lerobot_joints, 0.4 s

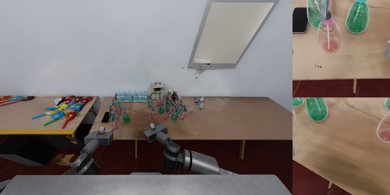R joints 118 -103 17 71 -21 -55 -121, 467 -23 251, 72 38 -58, 46 -89 0, 78. L joints -71 -90 144 -118 57 67 -50, 438 289 259, 82 -1 -57, -1 -100 0, 78. Torso joints 85. Base. Camera 78 0 895, 75 0 -66, 0 -100 0
{"right_j1.pos": 118.2, "right_j2.pos": -102.6, "right_j3.pos": 16.7, "right_j4.pos": 70.5, "right_j5.pos": -21.2, "right_j6.pos": -55.5, "right_j7.pos": -120.5, "right_grip.pos": 100, "left_j1.pos": -70.9, "left_j2.pos": -89.6, "left_j3.pos": 143.9, "left_j4.pos": -117.7, "left_j5.pos": 56.9, "left_j6.pos": 67.2, "left_j7.pos": -50.4, "left_grip.pos": 100, "t1.pos": 85.0, "forward.pos": 0.0, "left.pos": 0.0, "turn_left.pos": 0.0}

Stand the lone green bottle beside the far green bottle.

{"right_j1.pos": 118.2, "right_j2.pos": -102.6, "right_j3.pos": 16.7, "right_j4.pos": 70.6, "right_j5.pos": -21.2, "right_j6.pos": -55.5, "right_j7.pos": -120.5, "right_grip.pos": 99, "left_j1.pos": -70.9, "left_j2.pos": -89.6, "left_j3.pos": 143.9, "left_j4.pos": -117.7, "left_j5.pos": 56.9, "left_j6.pos": 67.2, "left_j7.pos": -50.4, "left_grip.pos": 100, "t1.pos": 85.0, "forward.pos": 19.8, "left.pos": -5.2, "turn_left.pos": 0.1}
